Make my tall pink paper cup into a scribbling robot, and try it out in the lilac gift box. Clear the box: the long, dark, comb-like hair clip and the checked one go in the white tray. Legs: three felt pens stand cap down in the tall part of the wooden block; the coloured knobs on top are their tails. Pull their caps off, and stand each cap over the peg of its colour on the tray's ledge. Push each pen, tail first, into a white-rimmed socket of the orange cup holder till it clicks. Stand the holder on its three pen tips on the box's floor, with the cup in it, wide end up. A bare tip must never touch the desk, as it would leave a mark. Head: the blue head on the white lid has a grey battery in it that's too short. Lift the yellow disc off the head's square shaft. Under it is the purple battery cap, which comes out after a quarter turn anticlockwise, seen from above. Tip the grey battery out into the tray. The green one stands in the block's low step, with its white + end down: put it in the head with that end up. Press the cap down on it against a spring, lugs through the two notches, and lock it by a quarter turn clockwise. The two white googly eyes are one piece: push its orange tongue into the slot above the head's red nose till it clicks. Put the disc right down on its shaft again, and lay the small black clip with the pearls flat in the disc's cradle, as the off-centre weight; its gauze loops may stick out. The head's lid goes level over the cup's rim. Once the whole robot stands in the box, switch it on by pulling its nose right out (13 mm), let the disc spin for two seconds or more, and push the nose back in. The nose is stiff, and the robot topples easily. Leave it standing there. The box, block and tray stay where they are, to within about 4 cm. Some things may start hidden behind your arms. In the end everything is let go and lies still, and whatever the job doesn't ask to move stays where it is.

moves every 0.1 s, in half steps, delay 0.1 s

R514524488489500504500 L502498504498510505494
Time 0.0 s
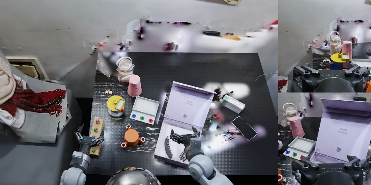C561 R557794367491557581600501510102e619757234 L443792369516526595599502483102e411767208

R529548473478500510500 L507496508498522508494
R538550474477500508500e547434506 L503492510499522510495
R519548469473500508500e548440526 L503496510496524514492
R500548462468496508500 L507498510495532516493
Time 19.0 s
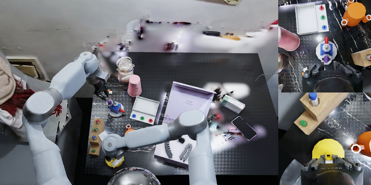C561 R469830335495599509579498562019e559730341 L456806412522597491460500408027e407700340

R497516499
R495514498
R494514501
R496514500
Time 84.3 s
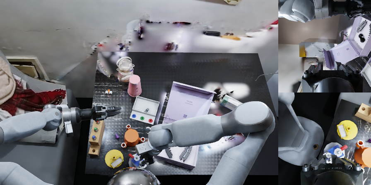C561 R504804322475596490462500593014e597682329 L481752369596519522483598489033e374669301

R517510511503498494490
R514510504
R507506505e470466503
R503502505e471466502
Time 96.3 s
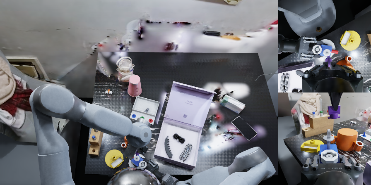C561 R499828330430539560564499576048e618739305 L502800331499600503414498551007e431666338

L521528472496512500494
L515524485497510499494
L514526488499510498494e501550518
L510528481497508499494e494560519
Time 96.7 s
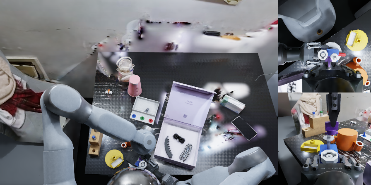C561 R499828330430539560564499576048e618739305 L505805327500600502418499557007e433675342

L510522485497506499494
L510518493500506500494
L508514493e496542509
L507514492500504500494e487550509
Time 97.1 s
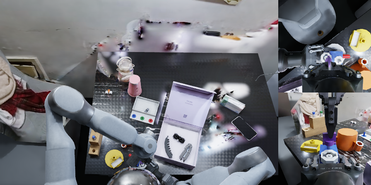C561 R499828330430539560564499576048e618739305 L506810324500600501421499561007e433683345

L507512492497504499494
L508512493497504499494
L508510498
L505506497e493530504
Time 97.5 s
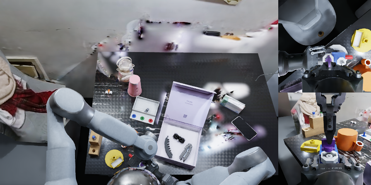C561 R499828330430539560564499576048e618739305 L507812323500600500422500563007e432689346

Le490526503
hold
hold
hold
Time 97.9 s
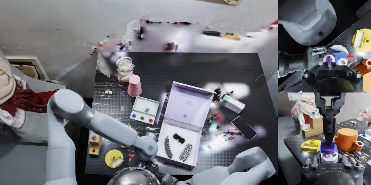C561 R499828330430539560564499576048e618739305 L508813322500600500423500563007e431692346

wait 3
L499504503
L499510507499500503494
L498514505
L500516500e490540503
L499516498e483546502
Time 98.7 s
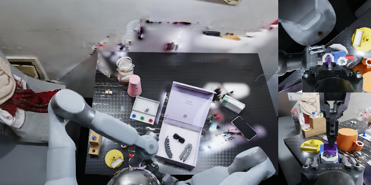C561 R499828330430539560564499576048e618739305 L508815324499600500423499563007e432694347

L500516496
L500514500
L500516500
L500510500e490532499
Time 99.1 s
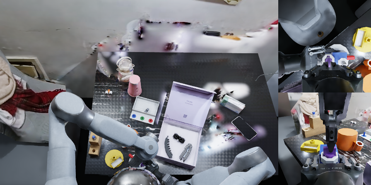C561 R499828330430539560564499576048e618739305 L508817323499600499423499563007e430700347

L500506500e488528500
L499506498
L500506500500536500494
L500506500500574500494
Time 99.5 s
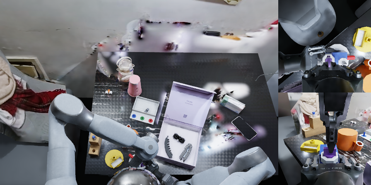C561 R499828330430539560564499576048e618739305 L508817323499600500426499568007e429703347

L497506499498586501494
L497506499498584501494
L497506499498582501494
L496506500500586500494e599358478
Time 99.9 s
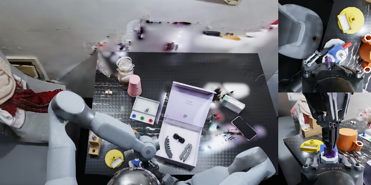C561 R499828331430539560565499576048e618739305 L508818323500600500478500598007e433694346

L496506500500588500494e573408479
L496506500498588501494
L496506500498586501494
L496506500500586500494
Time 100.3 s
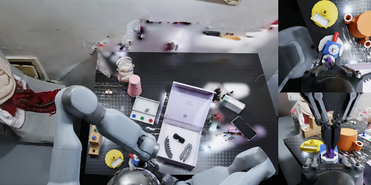C561 R499828331430539560565499576048e618739305 L507818323500600500542501591007e446675343

L496504500500550500494
L498504501501512502494e503504501
L498504501e497510504
L498506501
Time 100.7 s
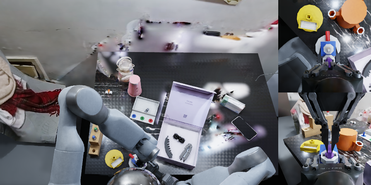C561 R499828331430539560565499576048e618739305 L507818323499600500566501575007e450671341

L498506501
L498504501
L498504501
L498504501
L498506501
L498506501
L498504501
L498504501
L498504501
L498504501500500500522
L498504501500500500522
L498504501500500500517
